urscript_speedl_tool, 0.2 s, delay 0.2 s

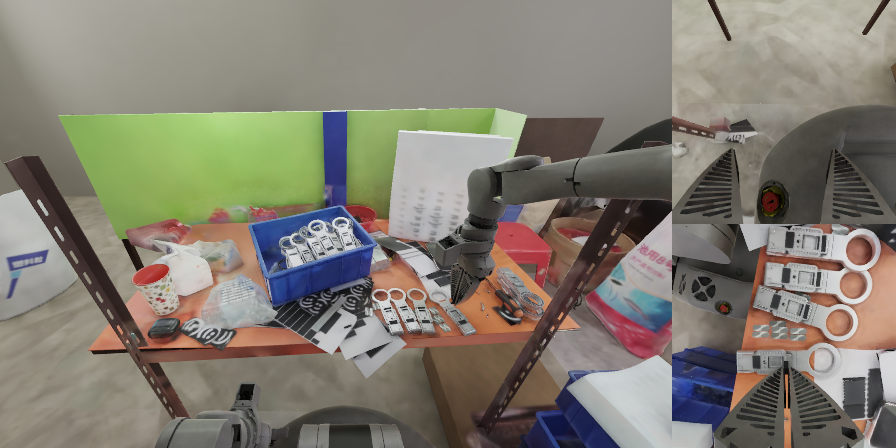R 323 545 529, 0 100 0, -27 0 96, 4. L -199 815 336, 0 91 41, 100 0 0, 119. Base. Camera 588, 0 50 87, 100 1 0

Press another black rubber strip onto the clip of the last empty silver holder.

speedl(in_tool([0.002, 0.003, 0.020, 0.01, 0.00, -0.02]), a=5) # right
rq_move(255) # right
speedl(in_tool([0.000, 0.000, 0.000, 0.00, 0.00, 0.00]), a=5) # left
rq_move(3) # left
set_base([0.000, 0.000, 0.00])
